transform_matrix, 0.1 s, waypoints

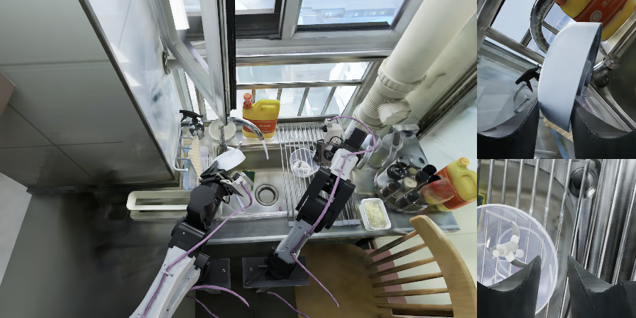R 397 -341 73, 65 19 -73, 13 -98 -14, 26. L 273 42 264, 92 -38 -12, -34 -58 -74, 29. Camera -114 -4 982, 50 -2 -87, -4 -100 0
right matrix: 0.747 0.131 0.651 0.397 0.005 -0.981 0.192 -0.341 0.665 -0.140 -0.734 0.073; gripper: 0.026
left matrix: -0.207 -0.337 0.918 0.273 -0.720 -0.583 -0.377 0.042 0.663 -0.739 -0.121 0.264; gripper: 0.029

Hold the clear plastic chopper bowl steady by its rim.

right matrix: 0.746 0.132 0.653 0.398 0.006 -0.982 0.191 -0.341 0.666 -0.139 -0.733 0.074; gripper: 0.025
left matrix: -0.199 -0.339 0.919 0.274 -0.722 -0.584 -0.372 0.039 0.663 -0.738 -0.129 0.260; gripper: 0.018
